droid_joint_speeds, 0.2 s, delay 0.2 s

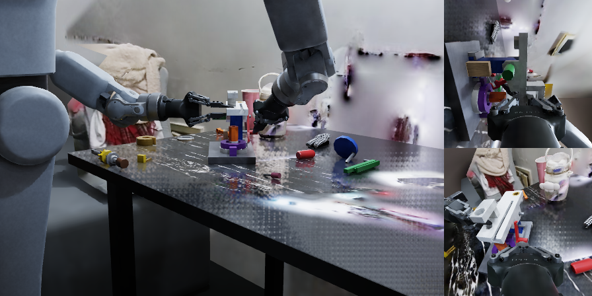R joints 23 59 -115 66 98 11 -40, 566 -96 74, 18 77 -61, 89 -39 -22, 0. L joints 34 -50 50 -83 -138 0 31, 520 -52 126, 60 -80 0, 0 0 100, 16. Camera -278 -1018 304, 61 76 -22, 78 -62 0

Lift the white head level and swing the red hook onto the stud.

[-0.07, 0.08, 0.03, -0.11, 0.03, -0.01, -0.01, 1.00, 0.00, 0.00, 0.00, 0.00, 0.00, 0.00, 0.00, 1.00]
